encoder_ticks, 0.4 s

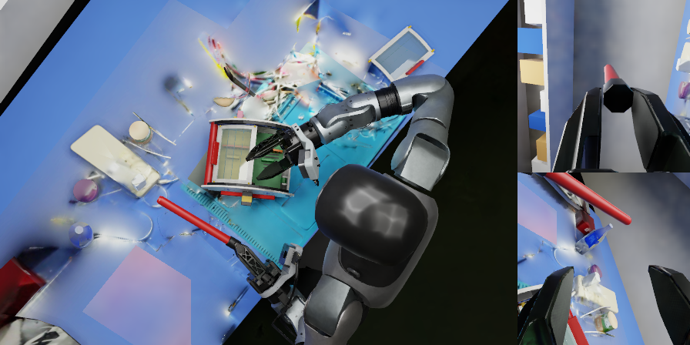R joints -23 -57 34 -29 -6 -14 8, 241 -7 191, 44 90 -5, 56 -23 80, 52. L joints 21 60 -46 -40 61 41 51, 188 139 164, 94 -24 26, 26 -3 -97, 20. Camera 130 154 1206, 10 -15 -98, -84 -55 0
1782,1396,2433,1718,1982,1885,2137,52,2283,2729,1524,1598,2742,2519,2624,20

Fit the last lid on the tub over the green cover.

1795,1345,2411,1746,2084,1831,2184,53,2283,2729,1524,1598,2742,2519,2624,0
